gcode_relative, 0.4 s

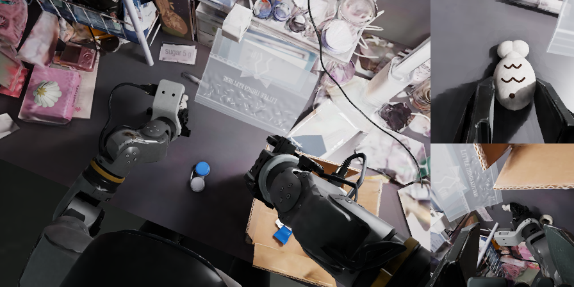R 229 -35 232, 39 32 -87, -92 18 -35, 53. L 321 161 11, 67 7 -74, 12 -99 1, 29. Camera 99 -14 727, 24 10 -97, 37 -93 0

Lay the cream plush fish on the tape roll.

T1 G91 G1 X0.0 Y0.0 Z0.0 A0.0 B0.0 C0.0 S54.3
T2 G91 G1 X-0.9 Y0.3 Z8.3 A0.1 B0.1 C-0.1 S19.6
